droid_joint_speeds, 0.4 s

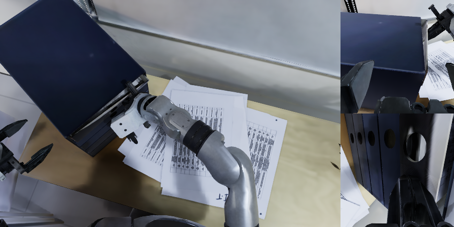R joints -126 -8 98 37 44 2 36, 313 197 224, 26 63 -73, 42 61 67, 0. L joints 58 70 94 11 -68 32 -79, 165 352 315, 84 -47 -26, -49 -87 1, 81. Camera 73 23 957, 30 7 -95, 21 -98 0

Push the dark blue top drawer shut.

[-0.06, -0.17, 0.00, -0.32, 0.02, 0.09, -0.08, 1.00, 0.00, 0.00, 0.00, 0.00, 0.00, 0.00, 0.00, 0.00]
